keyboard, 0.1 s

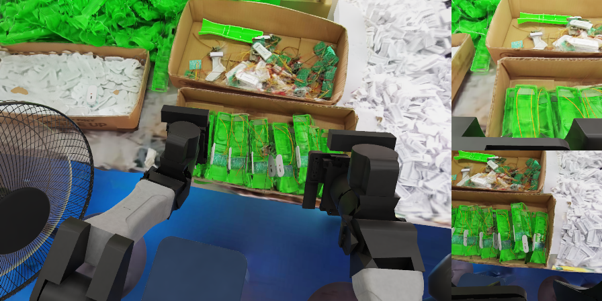R 206 662 276, 5 67 74, 100 -1 -6, 74. L -63 812 461, 10 46 88, 99 1 -12, 37. Camera 891, 2 88 47, 100 -2 0

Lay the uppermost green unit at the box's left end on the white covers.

L> a1
